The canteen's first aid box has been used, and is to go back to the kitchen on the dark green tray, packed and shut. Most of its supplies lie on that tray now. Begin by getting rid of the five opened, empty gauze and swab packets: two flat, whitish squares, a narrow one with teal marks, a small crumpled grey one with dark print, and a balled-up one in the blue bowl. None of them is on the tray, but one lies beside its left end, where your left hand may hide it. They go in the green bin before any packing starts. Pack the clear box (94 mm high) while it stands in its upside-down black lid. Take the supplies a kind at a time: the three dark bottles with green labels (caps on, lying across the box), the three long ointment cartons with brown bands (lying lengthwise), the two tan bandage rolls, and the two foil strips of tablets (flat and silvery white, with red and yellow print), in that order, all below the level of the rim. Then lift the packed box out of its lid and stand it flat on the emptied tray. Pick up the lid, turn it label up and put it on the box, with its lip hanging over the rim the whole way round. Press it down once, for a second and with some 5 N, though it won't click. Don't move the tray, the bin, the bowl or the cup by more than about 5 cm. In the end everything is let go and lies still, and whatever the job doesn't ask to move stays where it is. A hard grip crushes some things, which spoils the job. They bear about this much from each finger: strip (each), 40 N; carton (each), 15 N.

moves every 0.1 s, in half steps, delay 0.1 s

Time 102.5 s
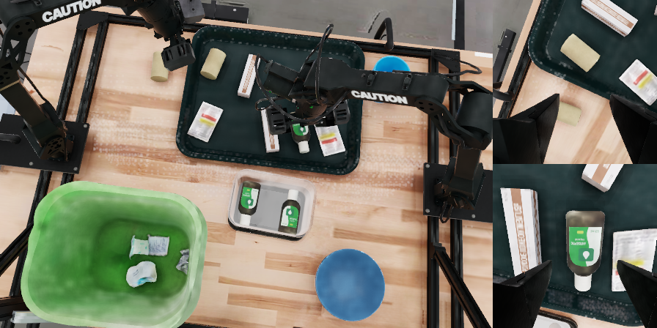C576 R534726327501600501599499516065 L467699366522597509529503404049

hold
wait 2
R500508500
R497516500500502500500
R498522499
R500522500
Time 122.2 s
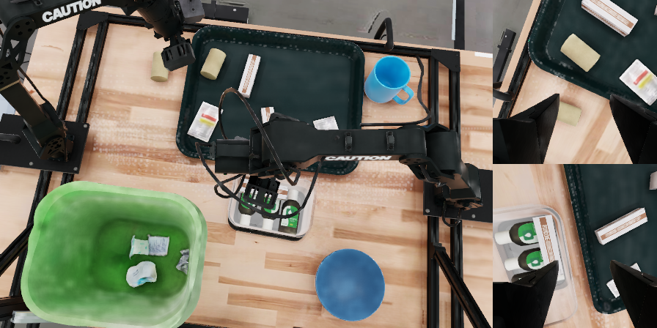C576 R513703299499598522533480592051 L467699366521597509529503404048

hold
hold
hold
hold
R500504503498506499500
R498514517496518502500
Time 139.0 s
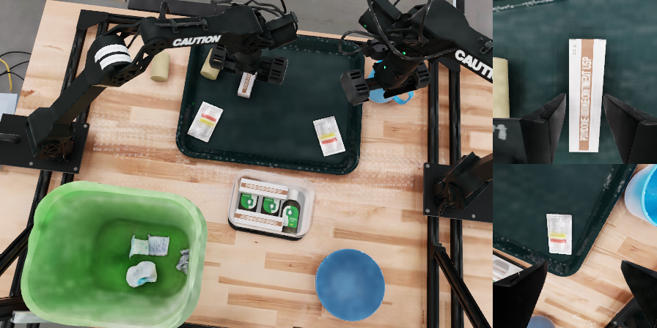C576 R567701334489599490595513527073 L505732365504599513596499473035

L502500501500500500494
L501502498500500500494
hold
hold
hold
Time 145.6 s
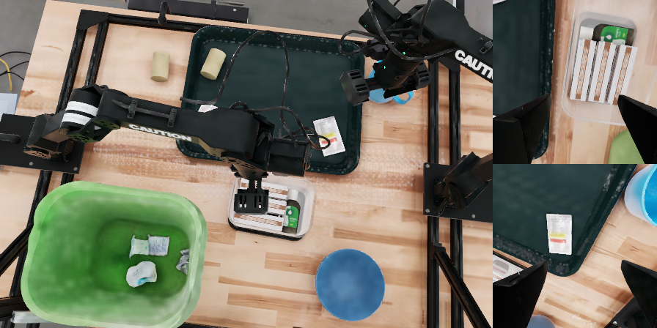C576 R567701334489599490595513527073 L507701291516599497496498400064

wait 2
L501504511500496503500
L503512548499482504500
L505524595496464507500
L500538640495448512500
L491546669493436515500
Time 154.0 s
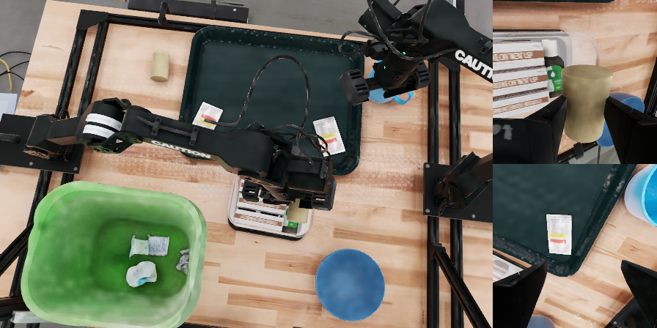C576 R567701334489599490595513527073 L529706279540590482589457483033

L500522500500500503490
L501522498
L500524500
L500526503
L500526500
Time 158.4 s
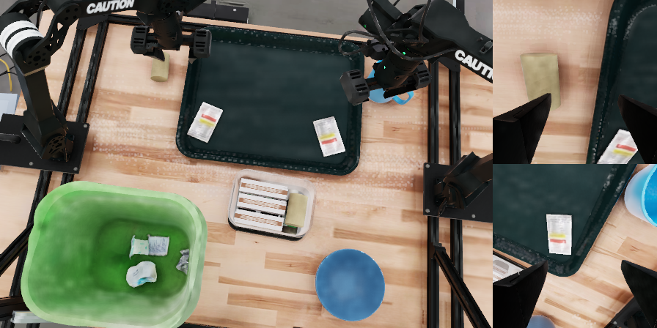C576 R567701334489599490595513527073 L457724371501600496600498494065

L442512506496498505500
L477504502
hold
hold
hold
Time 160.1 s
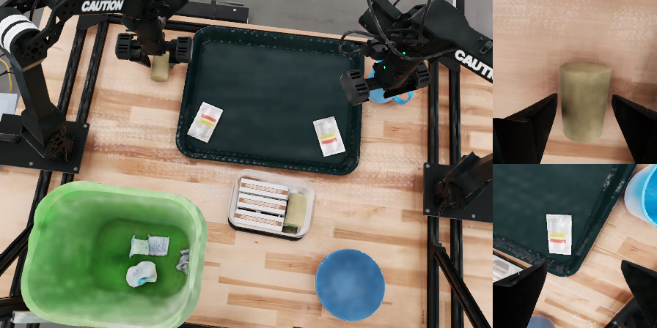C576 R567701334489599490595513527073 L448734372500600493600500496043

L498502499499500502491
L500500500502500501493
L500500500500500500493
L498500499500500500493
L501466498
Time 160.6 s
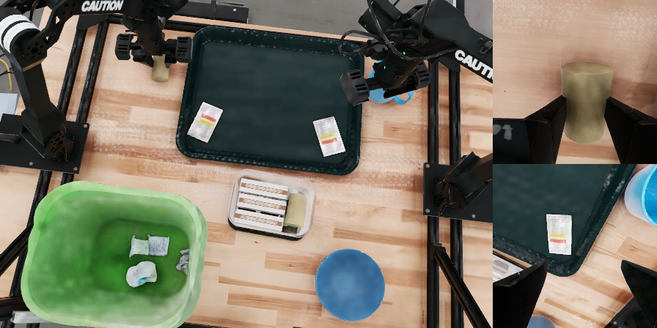C576 R567701334489599490595513527073 L448734372500600493600500496033

L498436496
L514414483502506489490
L523416470504510480490
L537416460506514471490
L536418455508514470490
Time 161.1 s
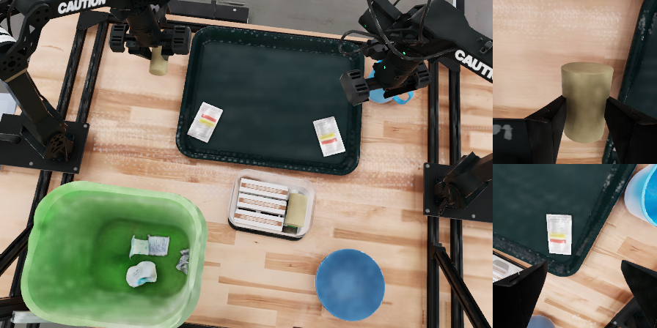C576 R567701334489599490595513527073 L451717368509600495599491492033

L522452471506510481490
L506486490501504496490
hold
hold
hold
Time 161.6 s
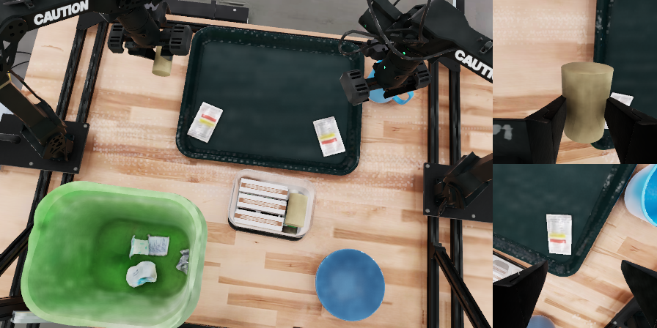C576 R567701334489599490595513527073 L455709363519598497597481487033

hold
L508498499
L532492493
L564488484500502497490
L596482469
L621480449498502496490
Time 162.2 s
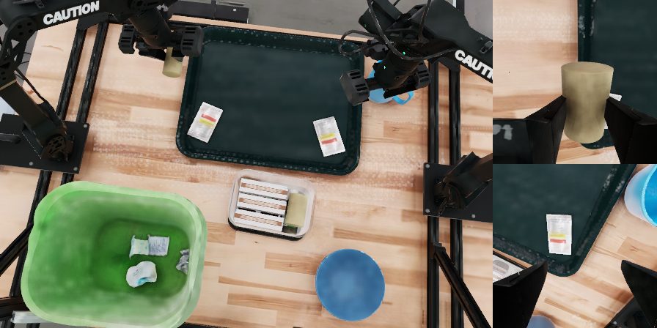C576 R567701334489599490595513527073 L464707361519598497597480486033

L639478425500502494490
L649480398498502493490
L651482368497502492490
L640488341495502493490
L623492321492504493490
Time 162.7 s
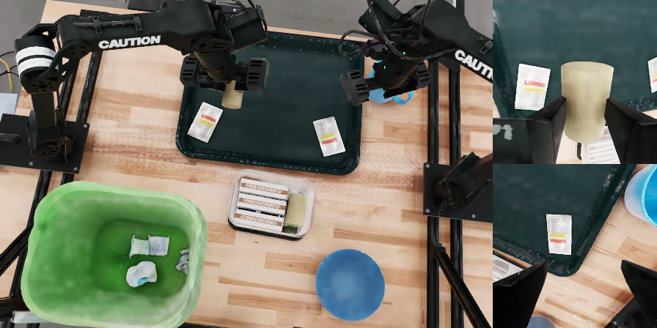C576 R567701334489599490595513527073 L499703337524597495596476484033

L601496313491504492490
L576500312490504494490
L552502323491502495490
L530504349493500496490
L516504384494500498490
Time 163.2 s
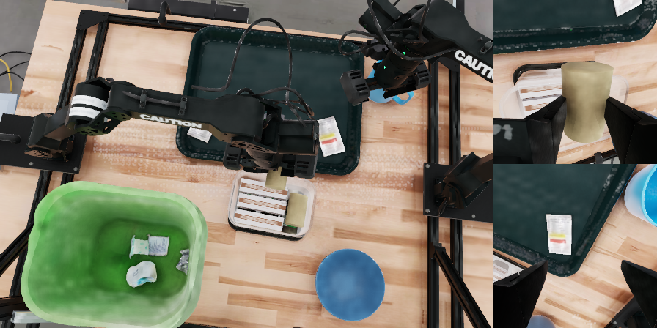C576 R567701334489599490595513527073 L519703291528595489594470483033

L506504431
L502502476
hold
hold
hold
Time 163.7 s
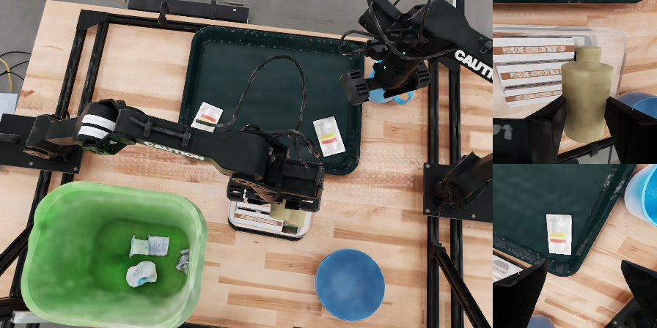C576 R567701334489599490595513527073 L520704279529595487594469483033

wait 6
L500508500
L501518498
L500522500500500503490
L500522500
L501520498
L502522501500500503490
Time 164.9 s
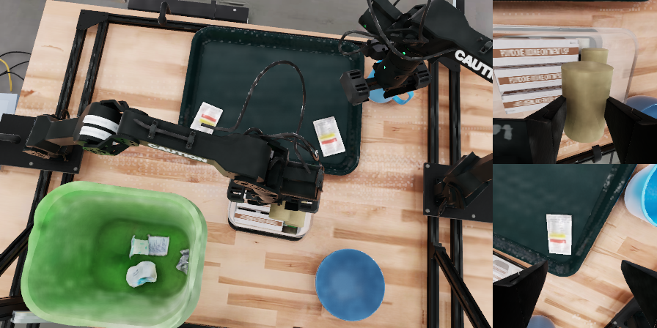C576 R567701334489599490595513527073 L520709279528595488594470483033

L500522500
L500524500502500504490
L500524500
L501520498500500503490
L500522500
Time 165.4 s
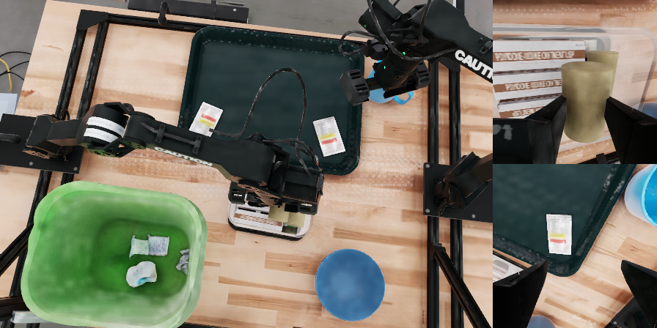C576 R567701334489599490595513527073 L520714279525596488595473483033

L500522500500500503490
L502522501
L500522500500500503490
L500512500500500503515
L498506499500500503515
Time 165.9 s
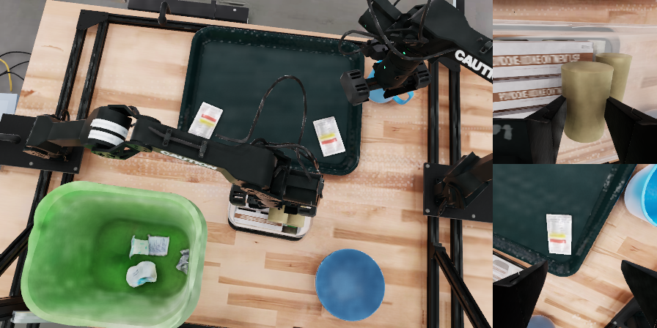C576 R567701334489599490595513527073 L520720279523597489595475482034

L502500501500500500511
hold
hold
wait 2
L500472500498500496500
L498444499498500493500
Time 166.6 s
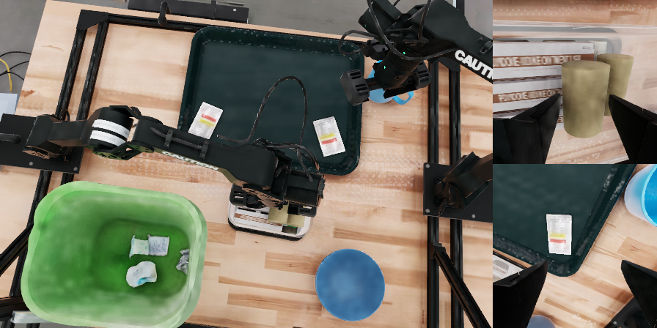C576 R567701334489599490595513527073 L520720279523597489595475482046

L500420500496504486500
L499412502497510482500
L499408502499516480528
L498408499499518480528
L500444500499510489517
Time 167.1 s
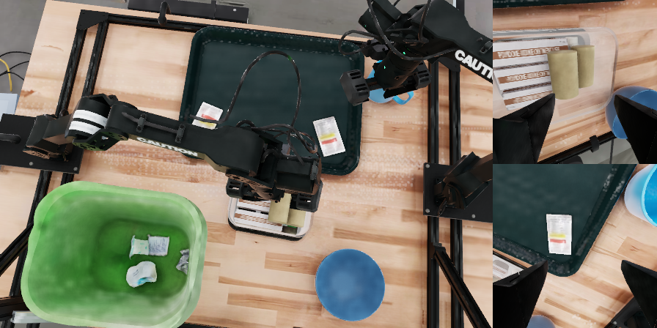C576 R567701334489599490595513527073 L521700279534593484590463476065

L500482503
hold
hold
hold
hold
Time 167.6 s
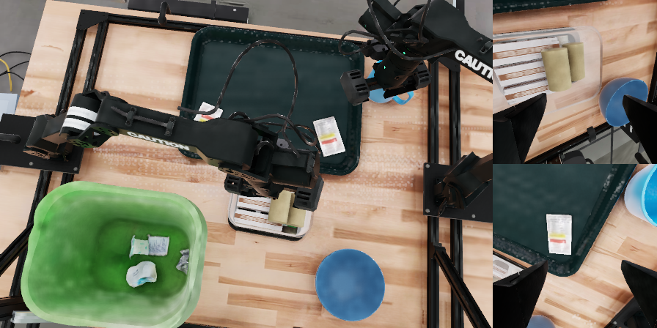C576 R567701334489599490595513527073 L520695279537591483588460474074

L498506511502500501500
L492524546506502508500
L480548594510504516500
L463568632513506522500
L440582655513508527500
L417584661509508532500
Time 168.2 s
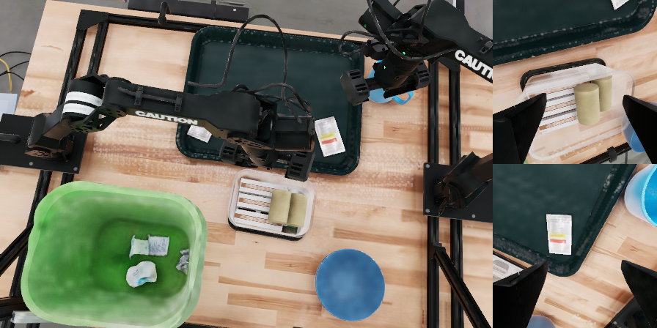C576 R567701334489599490595513527073 L515705299525596488591472469074

L395582655504510535500
L382576636498510533500
L379566612494510529500
L388552583490508523500
L409536556490506518500
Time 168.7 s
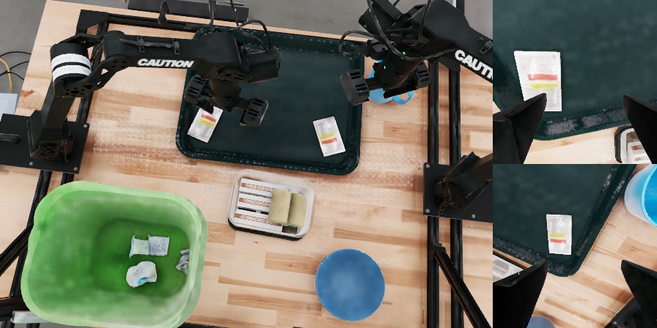C576 R567701334489599490595513527073 L488723334498599486592496462074

L444520528494504510500
L478506510
L496500502
hold
hold
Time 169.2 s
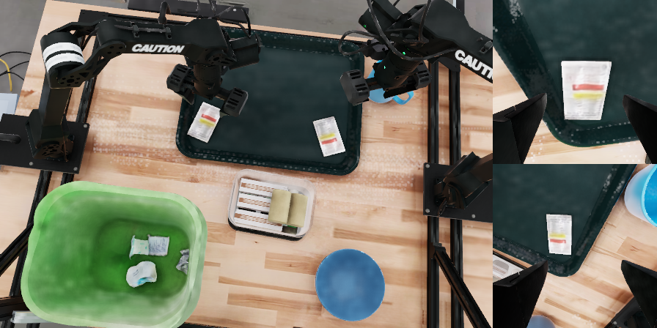C576 R567701334489599490595513527073 L479727339492598482592501460074

hold
L504504495
L511512491
L508518494
L505518497
L501520498
L500524500
L500524500
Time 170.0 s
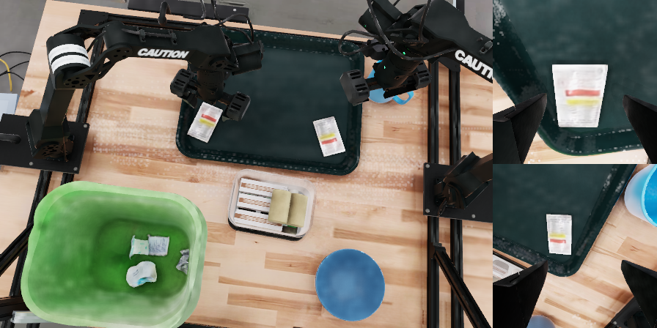C576 R567701334489599490595513527073 L480731338492598483591500460074

L500522500
L500514500497500500494
L500510500498498499494
L500508500500500500491
L500508500500500500494
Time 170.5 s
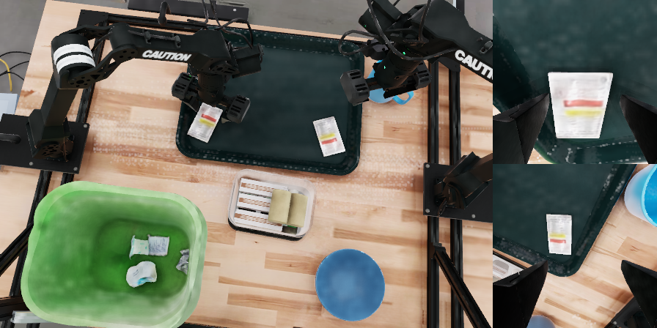C576 R567701334489599490595513527073 L480735338492598482592500460068

L500504500500500500481
L500502500500500500484
L500502500500500500491
L500502500500500500494
L500500500499500502494
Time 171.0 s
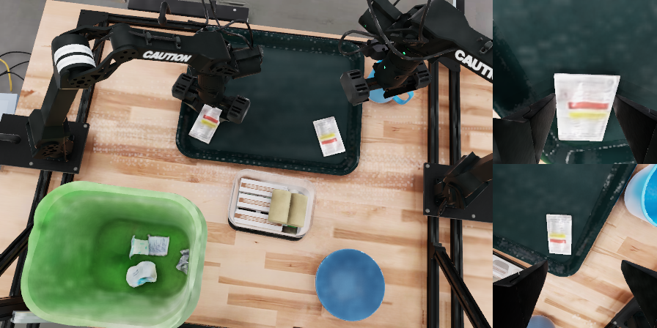C576 R567701334489599490595513527073 L480735338492598482592500460054

L498500499499500502494
L500468497500500500504
L498434496
L515418471501496498500
L527422444500490497500
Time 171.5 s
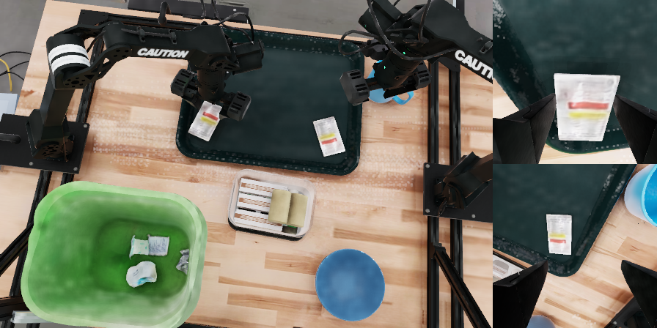C576 R567701334489599490595513527073 L481728337492598482592500460054

L537430426500486494500
L538434425500486494500
L540434423500486494500
L538434422500486494500
L540434423500486494500
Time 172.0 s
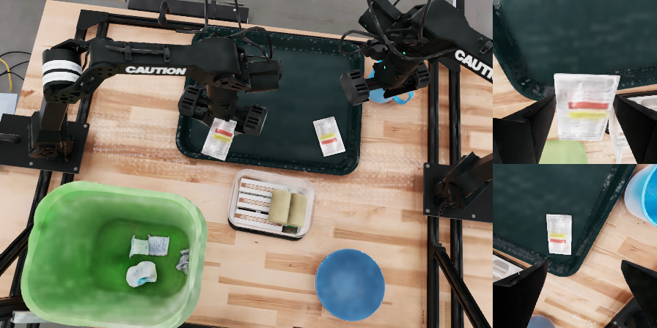C576 R567701334489599490595513527073 L490711319498598482596497471054

L540436423500488494500
L540434423500486494500
L538436425498486496500
L524460454500492497500
L506488487
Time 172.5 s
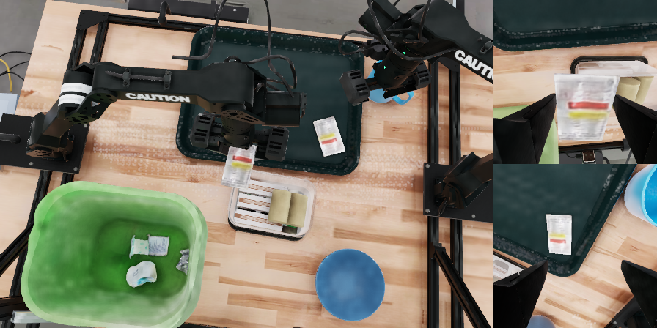C576 R567701334489599490595513527073 L499696300503598482598493482054

hold
hold
hold
L500496500
hold
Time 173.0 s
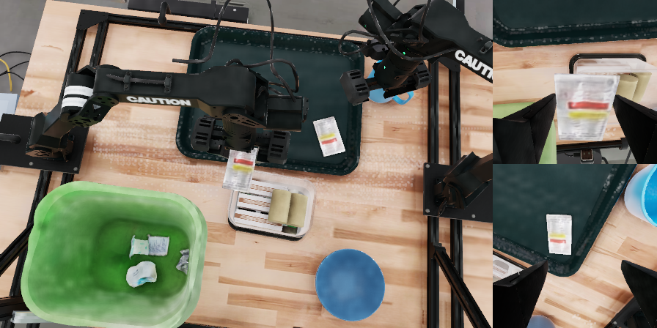C576 R567701334489599490595513527073 L500696300504598483598493482054

hold
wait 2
L518524473
L547568421
L551582404497500500500
L527550444
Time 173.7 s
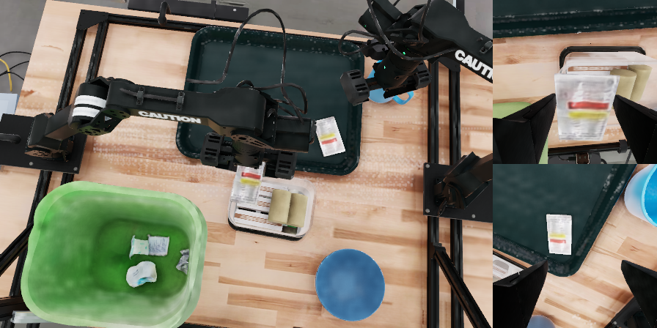C576 R567701334489599490595513527073 L505703291504599483598493482054

L506512490
hold
hold
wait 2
L500508500
L500518500502500501500
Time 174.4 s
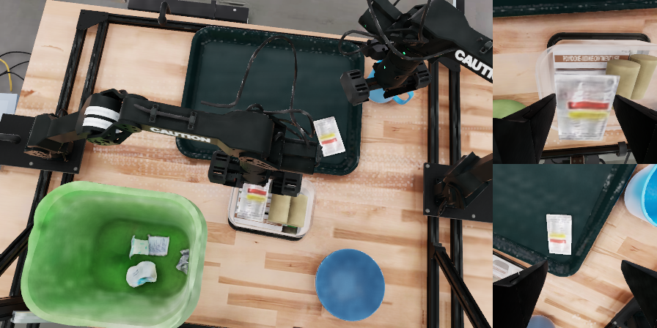C576 R567701334489599490595513527073 L507708287504598482598493482054

L500524500502500504500
L500522500502500507500
L501522498
L501520498502500504500
L499524502500500506500
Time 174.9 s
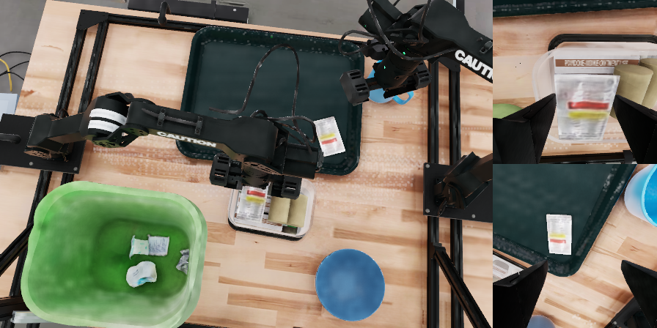C576 R567701334489599490595513527073 L507713287500599483598497482054

L499522502500500506500
L501524498500500506500
L500524500502500507500
L500522500
L500522500502500504500
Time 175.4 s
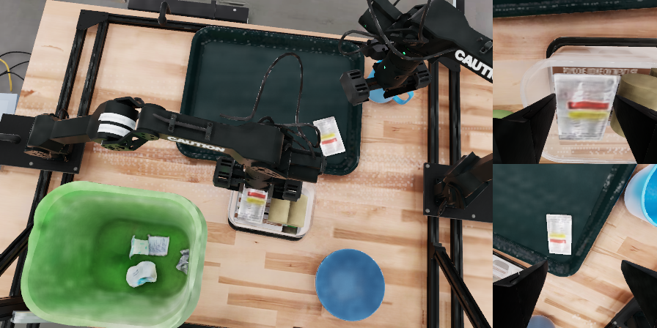C576 R567701334489599490595513527073 L507718287496599484598501482054

L500514500502500504514
L500506500500500503508
hold
hold
hold
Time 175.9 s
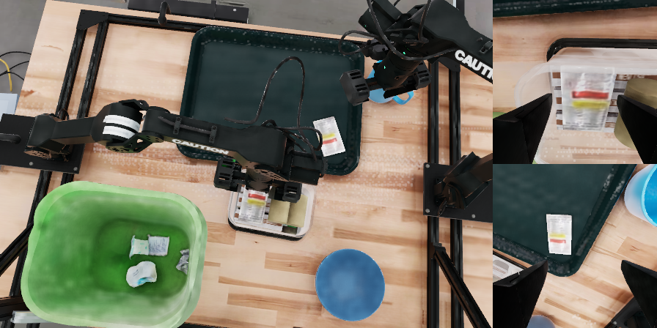C576 R567701334490599490595513527073 L507721287494599485598504482063

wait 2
L500470500499500492500
L498440499497500485500
L491424519499506480500
L483422538503512481500
L475434560509518484500
